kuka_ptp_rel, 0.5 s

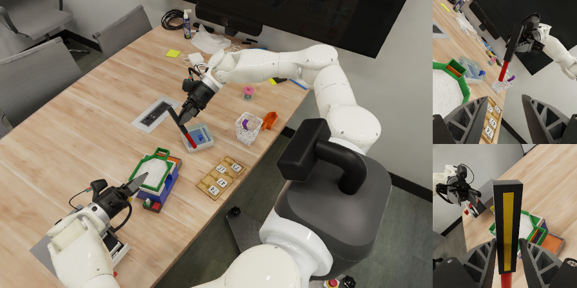R joints 0 -29 -13 -79 85 29 50, 498 -162 255, 20 83 -52, 75 -47 -46, 23. L joints 31 -48 -15 -57 -80 34 -74, 472 74 221, -4 -99 -10, -63 -5 78, 40. Camera 31 322 956, 34 -52 -78, -83 -56 1

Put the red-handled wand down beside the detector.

R: PTP_REL {A1 -7.27, A2 -7.75, A3 2.44, A4 5.34, A5 12.24, A6 -3.71, A7 0.33}
R: GRIP(0.0)
L: PTP_REL {A1 -1.23, A2 0.29, A3 2.47, A4 -0.07, A5 -1.79, A6 -0.81, A7 0.25}
L: GRIP(40.2)
